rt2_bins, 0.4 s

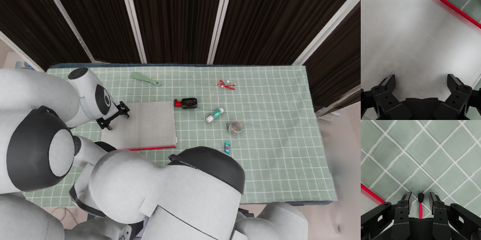R 254 272 27, 0 0 -100, -70 71 0, 30. L 445 257 14, -19 -16 -97, -64 77 0, 85. Camera 147 -24 880, 34 -1 -94, 1 -100 1

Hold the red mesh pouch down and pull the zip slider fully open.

0 127 129 122 128 128 128 164 128 128 122 128 128 128 0
